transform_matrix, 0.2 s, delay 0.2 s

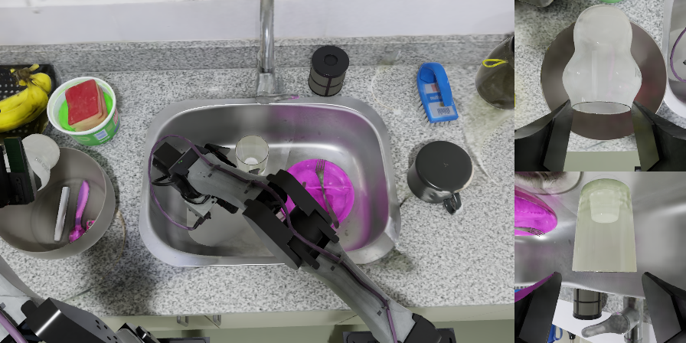R 423 63 117, 44 -39 -81, 64 77 -2, 86. L 281 428 377, 66 -2 -75, -1 -100 1, 61. Camera -4 37 1024, 41 -1 -91, -3 -100 0
right matrix: -0.629 0.643 0.437 0.423 0.512 0.766 -0.389 0.063 -0.585 -0.021 -0.811 0.117; gripper: 0.086
left matrix: 0.754 -0.014 0.657 0.281 -0.004 -1.000 -0.016 0.428 0.657 0.009 -0.754 0.377; gripper: 0.061

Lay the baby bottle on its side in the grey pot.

right matrix: -0.629 0.644 0.434 0.435 0.515 0.764 -0.388 0.055 -0.582 -0.021 -0.813 0.100
left matrix: 0.760 -0.009 0.650 0.278 -0.003 -1.000 -0.010 0.435 0.650 0.005 -0.760 0.338; gripper: 0.020
